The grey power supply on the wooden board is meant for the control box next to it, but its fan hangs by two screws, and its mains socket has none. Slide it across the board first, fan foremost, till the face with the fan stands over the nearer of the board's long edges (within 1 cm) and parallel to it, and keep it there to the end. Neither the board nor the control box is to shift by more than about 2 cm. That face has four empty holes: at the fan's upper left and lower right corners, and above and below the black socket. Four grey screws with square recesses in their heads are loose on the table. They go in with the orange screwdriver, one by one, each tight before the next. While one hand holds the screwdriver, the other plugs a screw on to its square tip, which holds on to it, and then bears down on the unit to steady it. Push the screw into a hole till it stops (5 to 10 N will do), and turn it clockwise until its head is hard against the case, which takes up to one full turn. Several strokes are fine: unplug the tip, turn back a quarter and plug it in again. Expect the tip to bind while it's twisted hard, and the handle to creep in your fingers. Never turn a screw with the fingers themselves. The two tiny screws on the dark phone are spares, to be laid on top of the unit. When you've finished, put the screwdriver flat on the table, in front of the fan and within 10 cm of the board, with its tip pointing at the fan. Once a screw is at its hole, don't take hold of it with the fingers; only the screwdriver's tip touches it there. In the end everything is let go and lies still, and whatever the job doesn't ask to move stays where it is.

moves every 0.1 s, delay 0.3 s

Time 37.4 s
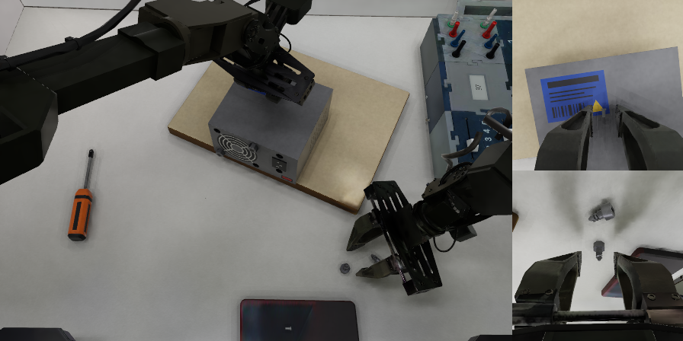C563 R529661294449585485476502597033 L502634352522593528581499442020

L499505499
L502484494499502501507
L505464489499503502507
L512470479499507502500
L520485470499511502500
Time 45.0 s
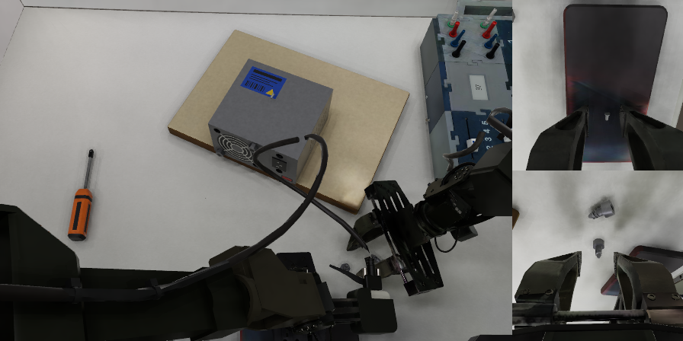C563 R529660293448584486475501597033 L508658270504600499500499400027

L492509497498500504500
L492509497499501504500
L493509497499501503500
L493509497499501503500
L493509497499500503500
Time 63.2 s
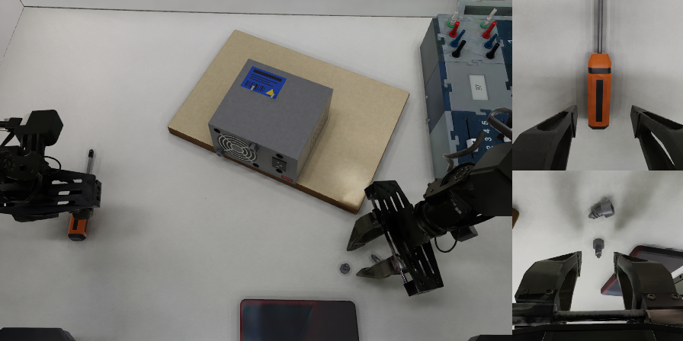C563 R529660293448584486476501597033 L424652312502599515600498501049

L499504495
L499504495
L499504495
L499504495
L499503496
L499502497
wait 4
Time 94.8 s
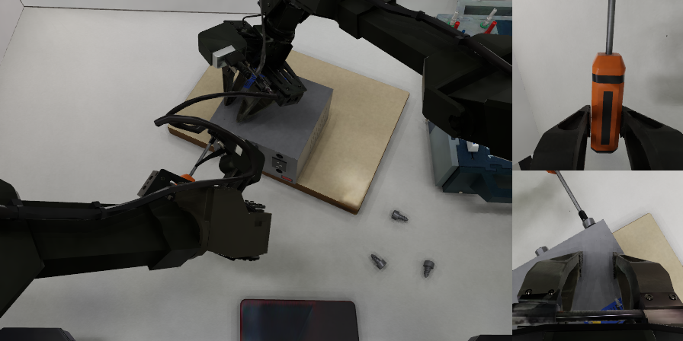C563 R488642347458588476554503416030 L466643306444573540565568467023

R499513490498498497500 L494500499491499480490
R498513490498498498500 L495500501491498479490
R498513490497498498500 L496500501491499479490
R499513490497498497500 L497500501491499479490
R499513490498498497500 L497501500491498479490
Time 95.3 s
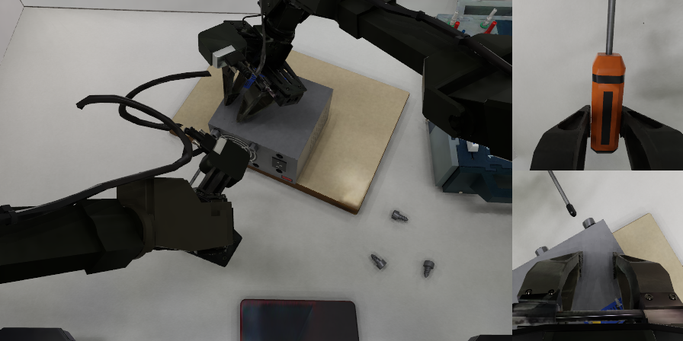C563 R488642347458588476554503416030 L465642303463587532578548460023

R499513490498498497500 L497501500491498479490
R498513490498499498500 L498501500491498479490
R498513490497498498500 L498501500491497479490
R499513490498498497500 L498501500491496479490
R499513490498498497500 L498500500491496479490
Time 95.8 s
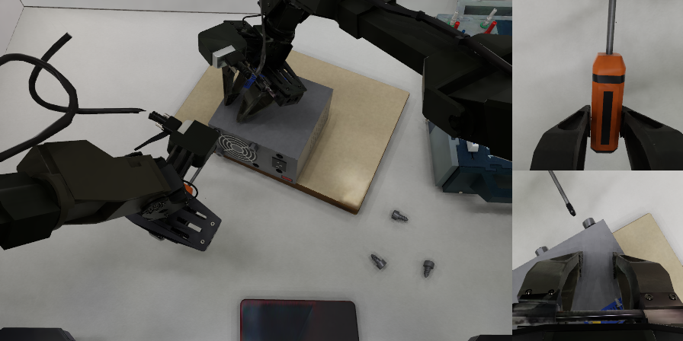C563 R488642347458588477554503416030 L465641303493598517588514454023

R499513490498498497500 L498500500490496479490
R498512490497498498500 L498501499490496479490
R498512490497498498500 L499502499490496480490
R499513490498498497500 L498503498489496480490
R499513490498498497500 L498502497488496480490
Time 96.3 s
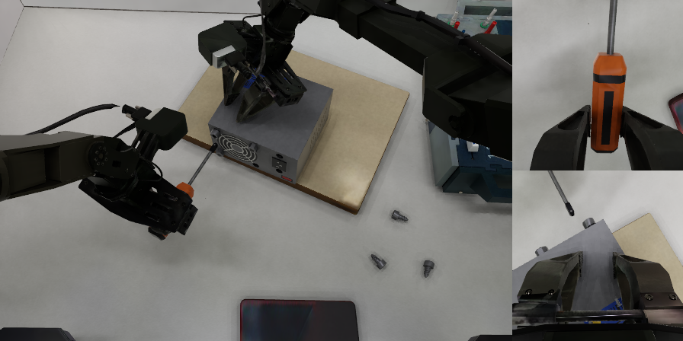C563 R488642347458588477554503416030 L464641304524597502586480453023

R499513490498498497500 L498501498488496480490
R499513490497498497500 L499501500489497480490
R498512490497498498500 L500500502490498479490
R498513490498498498500 L499499503490498479490
R499513490497498497500 L499499503490497479490
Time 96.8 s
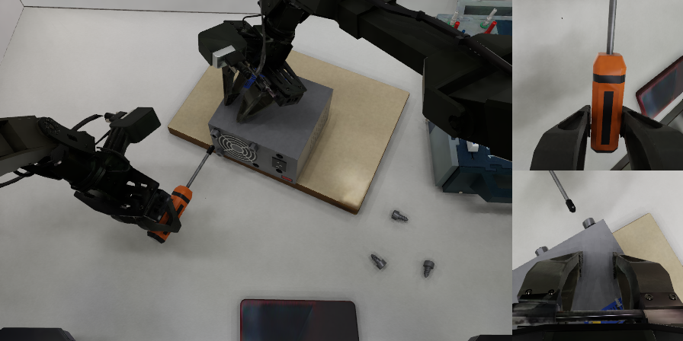C563 R488642347458588477554503416030 L463641303552584487576447461023

R499513490498498497500 L499499503490498480490
R499513490498498497500 L500499505494498487490
R498512490498498498500 L501500507498499494490
R498512490497498498500 L502500508
R499513490498498497500 L500500506
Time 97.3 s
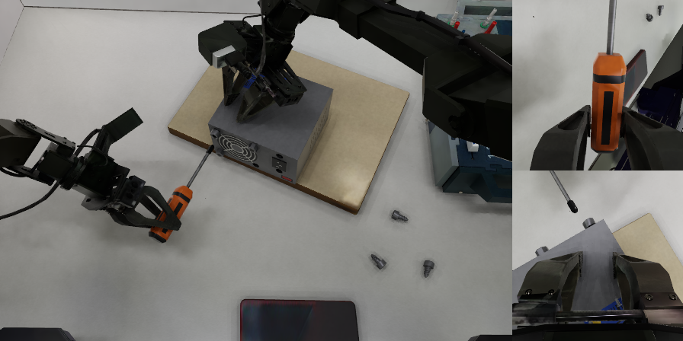C563 R488642347458588477554503416030 L462642304575562476556422472023

R499513490498498497500 L499500503
R498512490498498498500
R498512490497498498500
R499513490498498497500
R499513490498498497500
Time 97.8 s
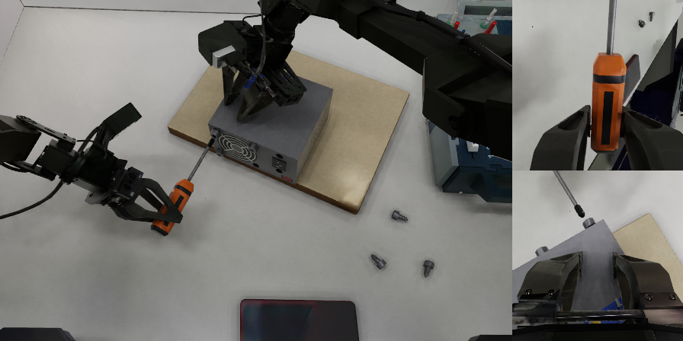C563 R488642347458588477554503416030 L462642306577559477554420473023

R499513490498498497500
R498512490497498498500
R498512490497498498500
R499513490498498497500
R499513490498498497500
R498512490498498498500
R498513490497498498500
R499513490497498497500 L499499502498500500490
R499513490498498497500 L498498503497500501490
R499513490498498497500 L499498502497500501490
R498512490498498498500 L499499501
R498512490497498498500
R499513490498498497500
R499513490498498497500
R499513490498498497500
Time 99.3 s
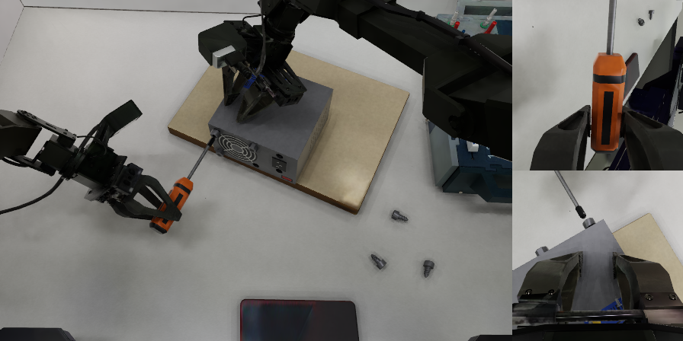C563 R488642347458588477554503416030 L462641307576559475554420474023

R498512490497498498500
R498512490497498498500
R499513490498498497500
R499513490498498497500
R499513490498498497500
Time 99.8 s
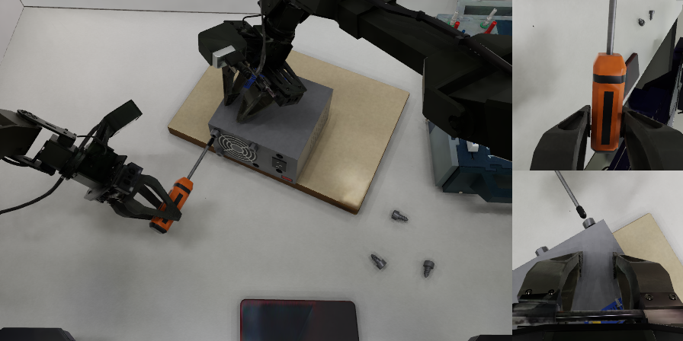C563 R488642347458588477554503416030 L462641307576559474554420475023

R498512490497498498500
R498512490497498498500
R499513490498498497500
R499513490498498497500
R498512490498498498500 L501501500
R498513490497498498500 L501501501
R499513490497498497500 L501501502
R499513490498498497500 L502500503
R499513490498498497500 L503500503
R498512490498498498500 L503500503
R498512490497498498500 L503500504
R499513490497498497500 L503500503
R499513490498498497500 L502500502
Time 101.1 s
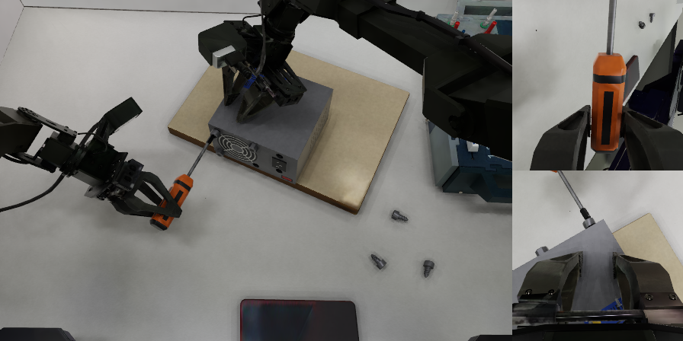C563 R488642347458588477554503416030 L462641308576559475554420475023

R499513490498498497500 L502500501
R498512490498498498500 L502500501
R498512490497498498500
R499513490497498497500
R499513490498498497500 L502500501
R499513490498498497500 L502500501
R499513490498498497500
R498512490497498498500
R498512490497498498500
R499513490498498497500
R499513490498498497500
R499513490498498497500
R498512490497498498500
R498512490497498498500 L501499501
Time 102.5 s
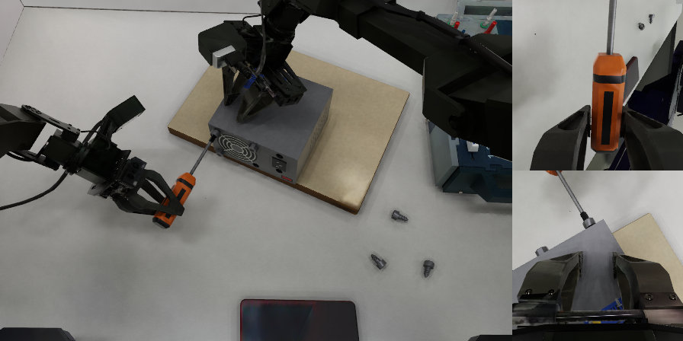C563 R488642347458588476554503416030 L463641309576559475554420475023

R499513490498498497500 L501499503
R499513490498498497500 L502499504
R499513490498498497500 L502500504
R498512490497498498500 L501500501503500507490
R498512490497498498500 L500501500507500515490
R499513490498498497500 L500500500510500520490
R499513490498498497500 L499500500511500520490
R499513490498498497500 L499500501511500520490
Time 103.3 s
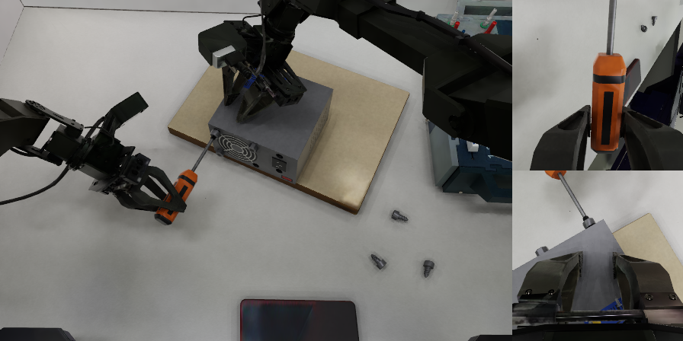C563 R488642347458588476554503416030 L463641310574563475558423474023

R498512490498498498500 L499500501511500520490
R498512490497498498500 L499500501512500521490
R499513490498498497500 L498500502512500521490
R499513490498498497500 L498500502512501521490
R499513490498498497500 L497500502512501521490
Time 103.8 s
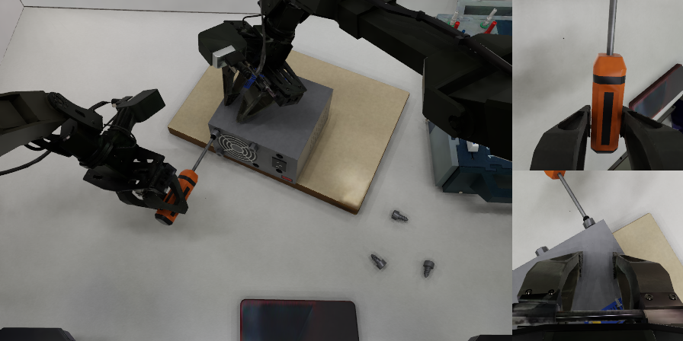C563 R488642347458588476554503416030 L465641310550585486578448465024

R498512490497498498500 L497500503513502521490
R498512490497498498500 L496500503513502521490
R499513490498498497500 L495500503512503521490
R499513490498498497500 L495500503512503521490
R499513490498498497500 L495499504512503521490
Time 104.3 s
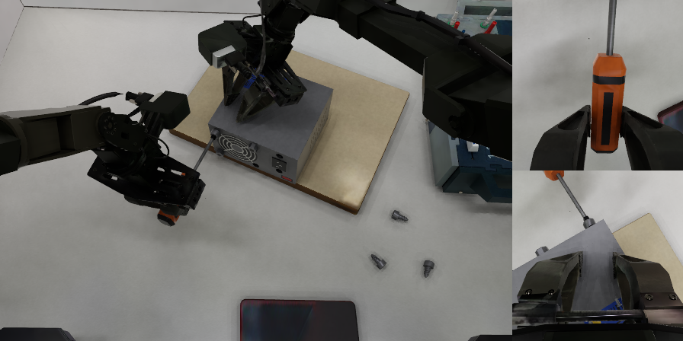C563 R488642347458588476554503416030 L466641309521598500590481461023

R498512490497498498500 L497499504512503521490
R498512490497498498500 L497499505511503521490
R499513490498498497500 L497499505511503522490
R499513490498498497500 L497498505511503522490
R499513490498498497500 L498497506512502521490
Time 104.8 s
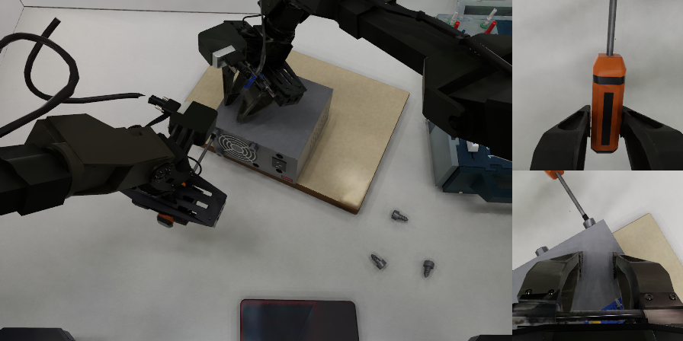C563 R488642347458588476554503416030 L467641308490598515590515460023

R499513490498498497500 L498498505511502521490
R498512490497498498500 L499498505511502522490
R498512490497498498500 L499498505511502522490
R499513490498498497500 L498498504511502522490
R499513490498498497500 L497498501508502514490
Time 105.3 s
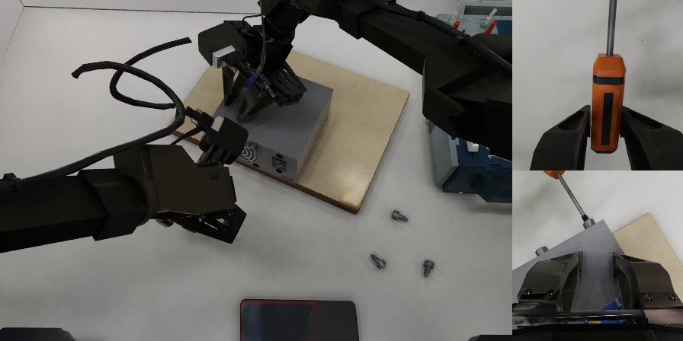C563 R488642347458588476554503416030 L467642308461587529580548464023

R499513490498498497500 L495498496504502507490
R498512490498498498500 L494499493502502502490
R498512490497498498500 L493499490
R499513490498498497500 L493498490498501494490
R499513490498498497500 L494498492494501486490
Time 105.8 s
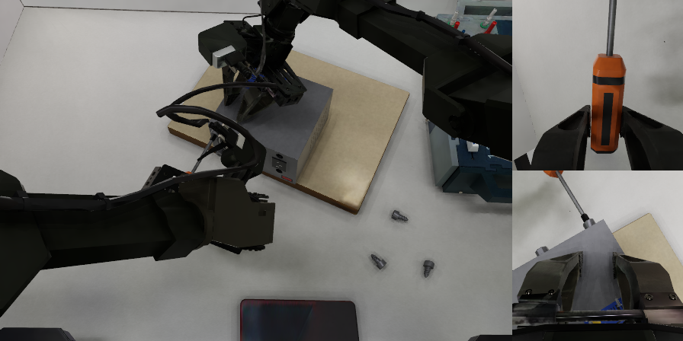C563 R488642347458588476554503416030 L467643307444574538568567469023

R499513490498498497500 L495498496492500482490
R498512490497498498500 L493499500492499481490
R498512490497498498500 L494499501491499480490
R499513490498498497500 L495500500491499480490
R499513490498498497500 L495500500491499480490
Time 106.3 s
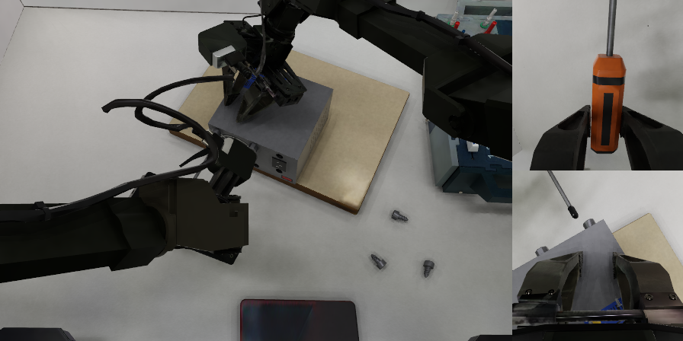C563 R488642347458588476554503416030 L466642304457584532577553463023

R499513490498498497500 L495501500491499480490
R498512490497498498500 L495501500491499480490
R498512490497498498500 L496501500491498480490
R499513490498498497500 L496501499491498480490
R499513490498498497500 L496501499491497480490
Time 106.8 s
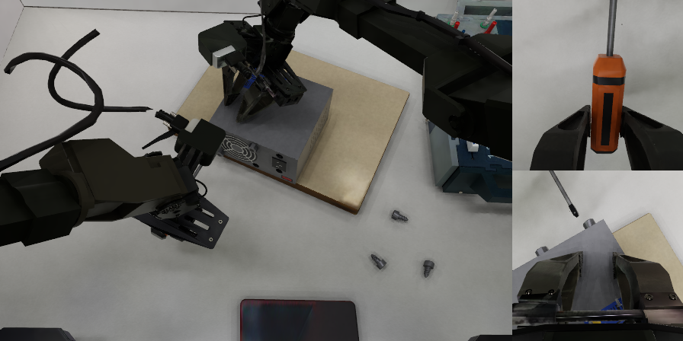C563 R488642347458588476554503416030 L465641304486597518588520457023

R499513490498498497500 L497502499490497480490
R498512490497498498500 L497502498490497480490
R498512490497498498500 L497502498490497480490
R499513490498498497500 L497503497489497481490
R499513490498498497500 L497504496488497481490
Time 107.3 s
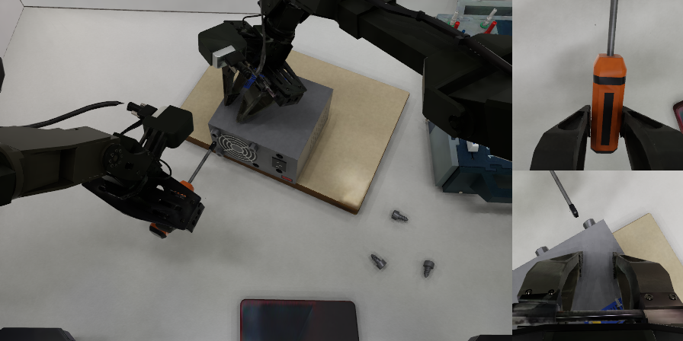C563 R488642347458588476554503416030 L464640305517598503588486456024

R499513490498498497500 L497503496488497480490
R498512490498498498500 L498502498488497480490
R498512490497498498500 L499501499489498480490
R499513490498498497500 L499500500489499480490
R499513490498498497500 L499500500490499480490
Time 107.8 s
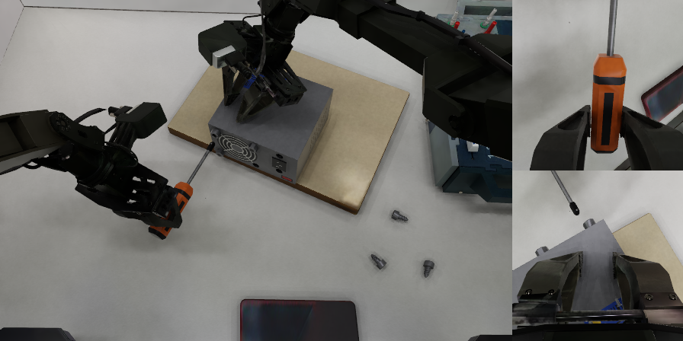C563 R488642347458588476554503416030 L463641305546588489579453461024

R498512490498498498500 L499500500490499479490
R498512490497498498500 L499499500490499479490
R499513490497498497500 L500499502493499487490
R499513490498498497500 L500499505497499494490
R499513490498498497500 L501500504
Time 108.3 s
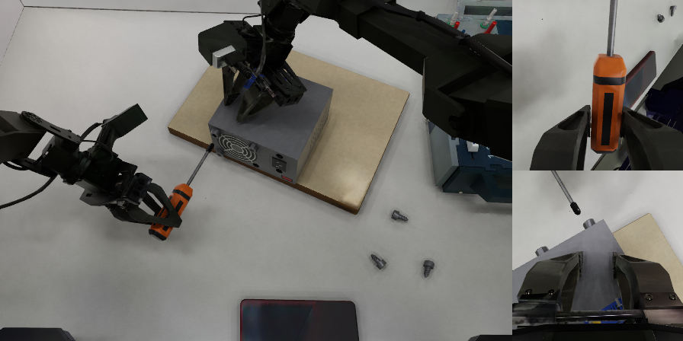C563 R488642347458588476554503416030 L462642305571567477561426471024

R498512490498498498500 L501500504
R499513490497498497500
R499513490498498497500
R498513490498499498500 L500500498
R498512490498498498500 L500500498
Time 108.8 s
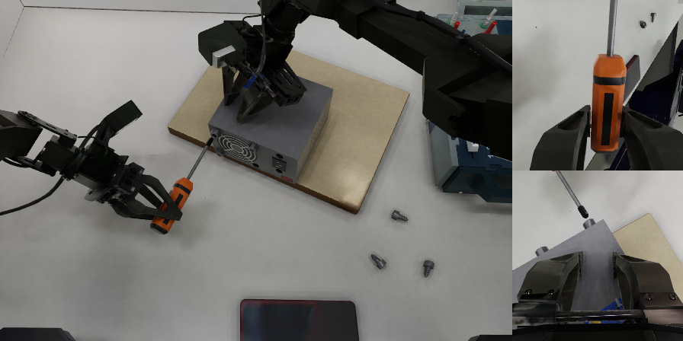C563 R488642347458588476554503416030 L462642308576560476555420476024

R499513490497498497500 L500500497
R499513490497498497500
R499513490498498497500
R499513490498498497500
R498512490498498498500
R498512490497498498500
R498513490498498497500
R499513490498498497500
R499513490498498497500
R499513490497498497500
R498512490497498498500
R499513490498498497500 L500499500499501500490
R499513490498498497500 L501498502498502500490
R499513490498498497500 L501499503
R499513490498498497500 L501499506
R498512490498498498500 L501500507
R498512490497498498500 L502500508
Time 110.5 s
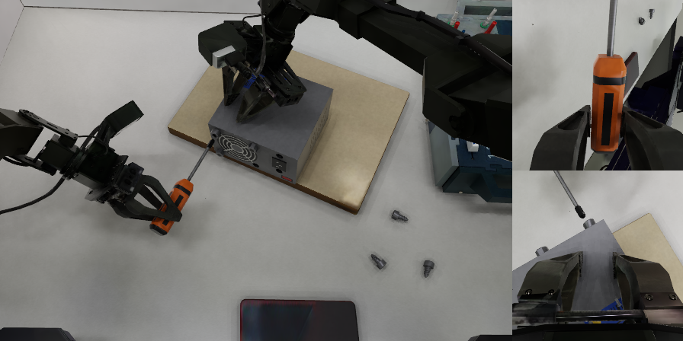C563 R488642347458588477554503416030 L462641307576559473554419476024

R498513490498498497500 L503500509
R499513490498498497500 L503499509
R499513490498498497500 L502499507
R499513490498498497500 L501499506
R498513490497498497500 L500500505
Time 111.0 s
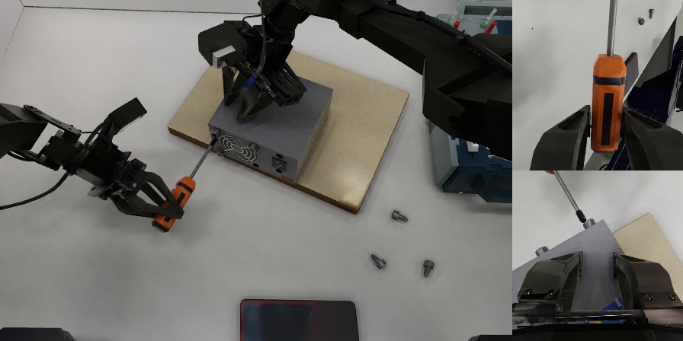C563 R488642347458588477554503416030 L463641308576559472554419476024

R498513490497498497500 L501499506
R499513490498498497500 L500499506
R499513490498498498500 L501499506
R498513490498498498500 L501499505
R499513490498498497500 L501499506
R499513490498498497500 L500499506
R498513490497498498500 L500499506
R498513490497498498500 L500500505
R499513490498498497500 L501499506
R499512491498498497500 L500499506
R499513490498498497500 L501499506
R498513490498499498500 L499499503
R498513490498499498500 L498499501
R499513490498498497500 L496499498501498500490
R499513490498498497500 L496499498
R499513490497498497500 L497498501
R499513490497498497500 L497498502
R499513490497498497500 L497498503
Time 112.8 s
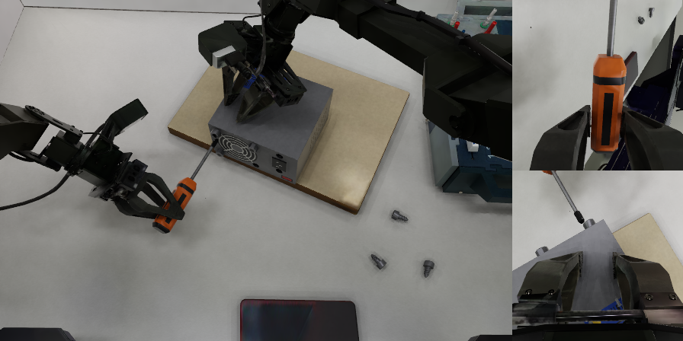C563 R488642347458588477554503416030 L463642307576559471553419476024

R499513490498498497500 L498498503
R499514490497498497500 L498498503
R498513491498498497500 L498498503
R499513490498498497500 L498498504
R499514490497498497500 L498498504
R498513490498498497500 L498498503
R499513490498498497500 L498498504
R499513490498498497500 L498498503
R498513490498498497500 L498498504
R499513490497498497500 L498498504
R498513490498498497500 L496497505
R499513490498498497500 L495496507502497500490
R498513490498498497500 L495496507502497500490
R498513490498498497500 L497496506502498500490
R498513490498498497500 L499499503
R499513490497498497500 L500500502501500500490
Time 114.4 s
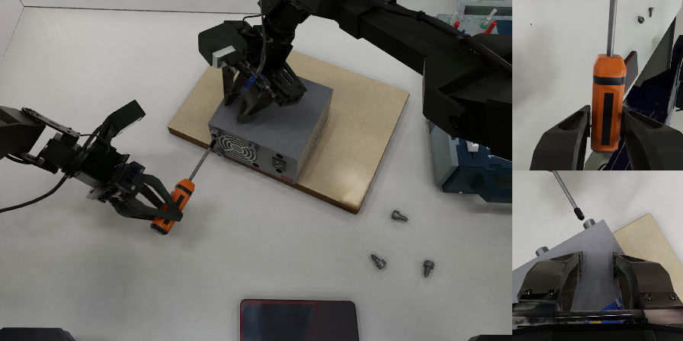C563 R488642347458588476554503416030 L462641307576559472554419476024

R499513490497498497500 L500500502
R499513490498498497500 L499499502
R499514490497498497500 L499500502
R498513490498498497500 L499500502
R499513490498498497500 L499500502
R499513490498498497500
R498513490498498497500
R498513490498498497500 L499500502
R498513490498498497500 L499499502
R498513490498498498500 L499500502
R499513490497498497500
R499513490497498497500
R498512491498498498500
R499514490497498497500
R499513490498498497500 L500500502
R499513490498498497500 L501500502
R498513491498498497500 L501500503
R498513490498498497500 L501500503
R499513490497498497500 L502500504
R498513490498498497500 L503500505
R499513490498498498500 L503500505
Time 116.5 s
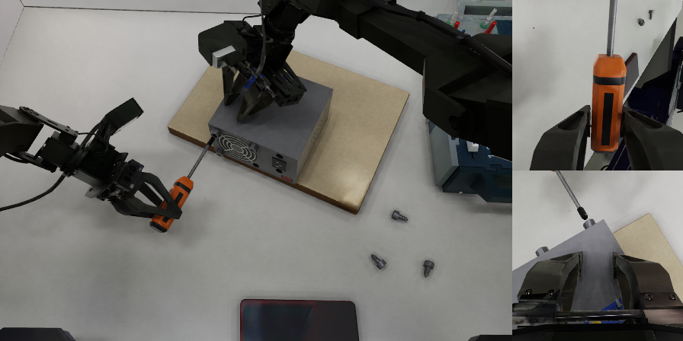C563 R488642347458588476554503416030 L462641308576559473554419475024

R499513490498498497500 L504500505
R499513490497498497500 L503499504
R498513490498498497500 L503499503
R499513490498498497500 L502499502
R498513491498498497500 L502499502
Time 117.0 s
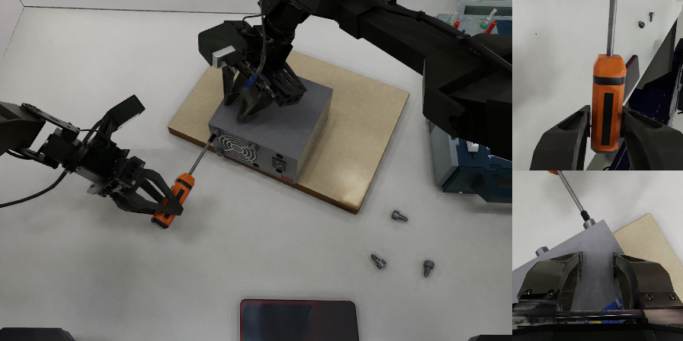C563 R488642347458588476554503416030 L462641309576559474554420475024

R498513490498498497500 L502499502
R499513490498498497500 L502499502
R498513490498498497500 L502499502
R499513490497498497500 L502499501
R498513490498498497500 L501499502
R499513490498498497500
R498513491498498497500
R498513490498498497500
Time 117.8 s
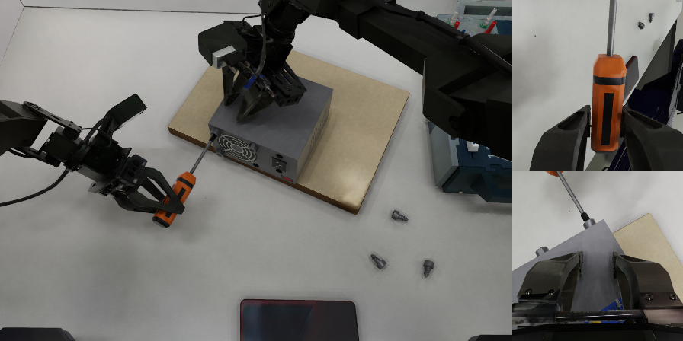C563 R488642347458588476554503416030 L463641310576559473554419475024

R498513490497498498500
R498513490498498497500 L501500502
R499513490498498497500 L502500502
R499513491498498497500 L502500503
R498513490498498497500 L502500504
R498513490498498497500 L500500503503500508490
R498513490498498497500 L500501502507500515490
R498513490498498498500 L499500501510500520490
R499513490497498497500 L500500501511499521490
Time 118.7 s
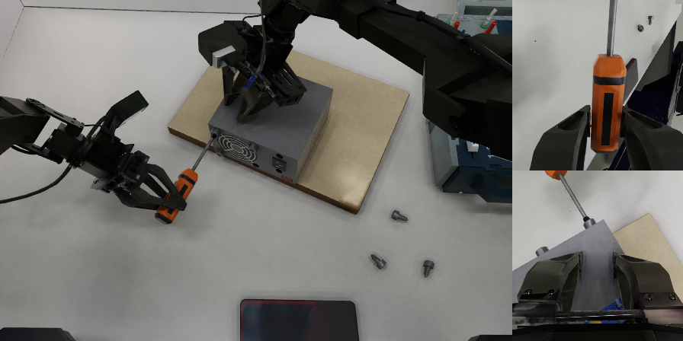C563 R488642347458588476554503416030 L463641311576560474555420475024

R499513490497498497500 L500500501512499521490
R498512491498498498500 L499500502512499522490
R499513490498498497500 L499501502512500522490
R499513490498498497500 L499501501512501521490
R498513490498498497500 L498501502513501521490
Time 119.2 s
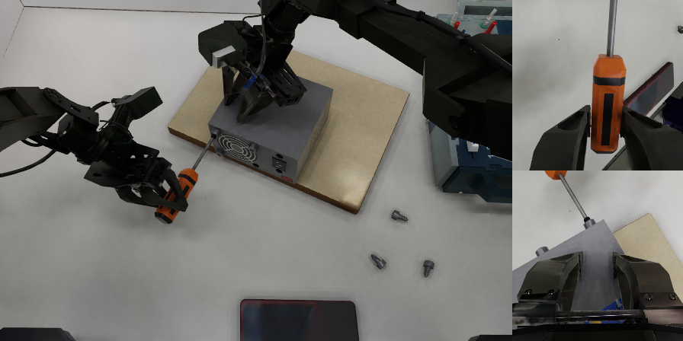C563 R488642347458588477554503416030 L464641311555582482575443466024

R498513490498498497500 L497501502513501521490
R499513491498498497500 L497500503513501522490
R499513491498498498500 L497500503513502522490
R498513490497498498500 L496500503513502522490
R499513490497498497500 L496499504512503522490
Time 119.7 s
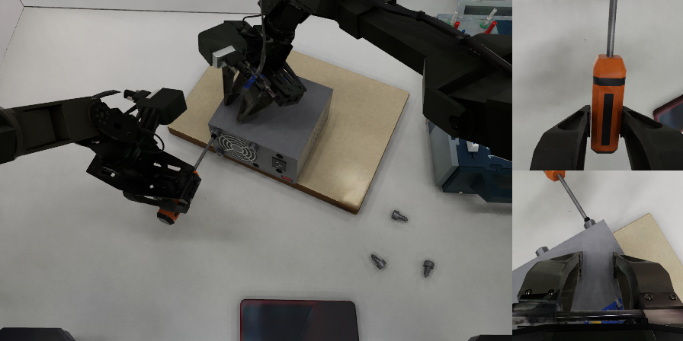C563 R488642347458588477554503416030 L466641310525597496589475461024

R499513490498498497500 L496499504512503522490
R499514490497498497500 L496499505512503522490
R498513490498498497500 L497499505512502522490
R499513490498498497500 L497499505512502522490
R498513490498498498500 L498499505512502522490
